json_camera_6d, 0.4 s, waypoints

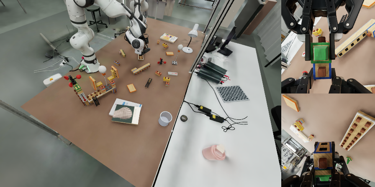R 31 -528 1208, 19 -36 91, -84 43 35, 31. L 59 -512 1257, 42 91 0, -84 39 37, 37. Camera 860, 6 -60 -80
{"right": {"position": [0.031, -0.528, 1.208], "rotation": [0.515, 0.828, 0.221, -0.835, 0.427, 0.346], "gripper": 0.031}, "left": {"position": [0.059, -0.512, 1.257], "rotation": [-0.334, 0.159, -0.929, -0.842, 0.393, 0.371], "gripper": 0.037}}

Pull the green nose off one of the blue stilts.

{"right": {"position": [0.032, -0.528, 1.208], "rotation": [0.519, 0.826, 0.219, -0.833, 0.431, 0.348], "gripper": 0.000}, "left": {"position": [0.060, -0.512, 1.256], "rotation": [-0.335, 0.159, -0.929, -0.842, 0.393, 0.371], "gripper": 0.045}}
